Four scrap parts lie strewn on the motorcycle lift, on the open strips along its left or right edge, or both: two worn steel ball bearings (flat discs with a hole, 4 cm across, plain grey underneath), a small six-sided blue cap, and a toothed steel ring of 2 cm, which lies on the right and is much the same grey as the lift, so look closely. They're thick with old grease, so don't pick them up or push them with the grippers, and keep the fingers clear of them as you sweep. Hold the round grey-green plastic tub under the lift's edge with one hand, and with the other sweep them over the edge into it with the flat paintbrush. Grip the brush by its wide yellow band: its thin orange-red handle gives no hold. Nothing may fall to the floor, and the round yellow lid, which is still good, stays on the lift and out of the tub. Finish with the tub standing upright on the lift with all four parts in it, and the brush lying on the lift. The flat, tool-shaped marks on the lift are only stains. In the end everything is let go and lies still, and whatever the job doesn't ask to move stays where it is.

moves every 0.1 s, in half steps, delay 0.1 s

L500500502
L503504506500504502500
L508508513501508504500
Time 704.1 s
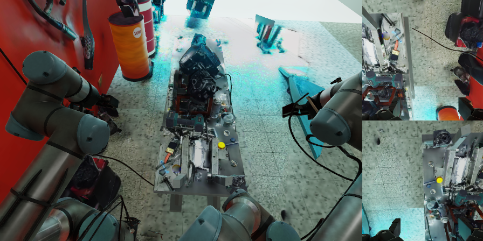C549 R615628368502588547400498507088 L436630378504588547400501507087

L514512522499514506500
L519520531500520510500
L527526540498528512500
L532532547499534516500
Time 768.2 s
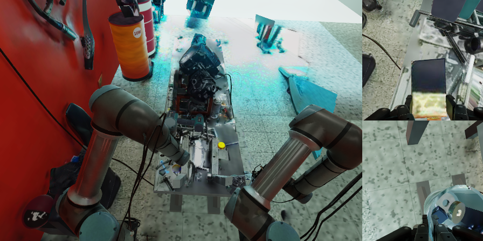C549 R634799377478597503405478522008 L493762421495597522598500522053

L498504498
L498504498
hold
hold
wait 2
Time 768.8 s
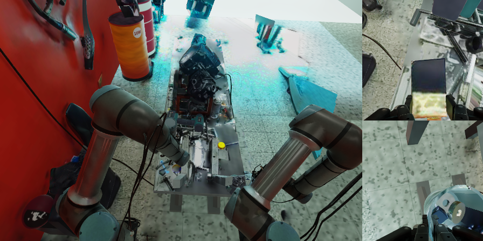C549 R634799377478597503405478522008 L492763421495597522598500522053

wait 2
R510500509
R519500515
R526500524
R533500529
R531500525
R531500527
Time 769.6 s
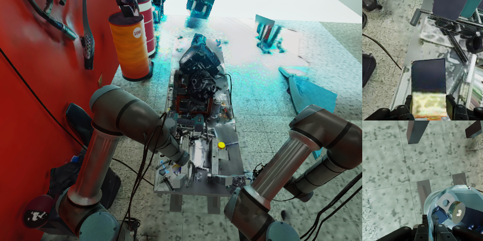C549 R637799380478597503405478522008 L492763421495597522598500522053

R533500527
R536500531500500502492
R536500533
R531500527
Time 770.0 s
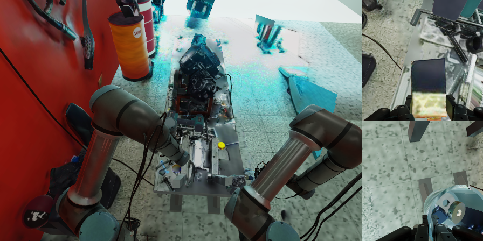C549 R641799383478597503405477522008 L492763421495597522598500522053

R521472519
R514446512
R509400507
R507362505
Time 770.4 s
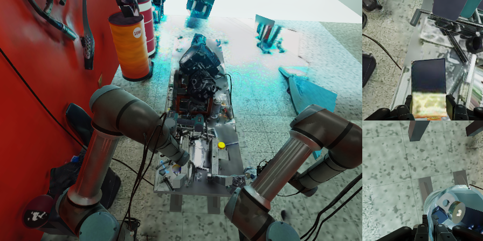C549 R644795385477597503405477522008 L492763421495597522598500522053

R502336502
R500320502
R500360500
R494374501
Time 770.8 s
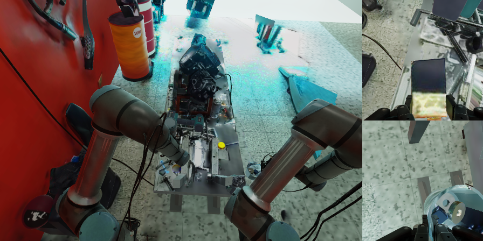C549 R644776386477597503405477522008 L492763421495597522598500522053

R488390502
R459392507
R427390512
R433414509
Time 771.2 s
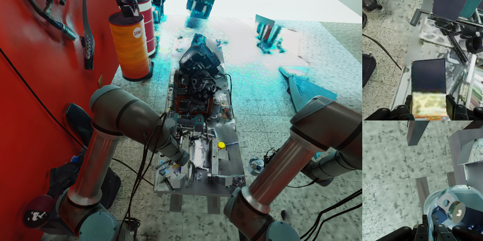C549 R642763386477597503405477522008 L492763421495597522598500522053

R446440507
R468466503
R484482503
R492490501
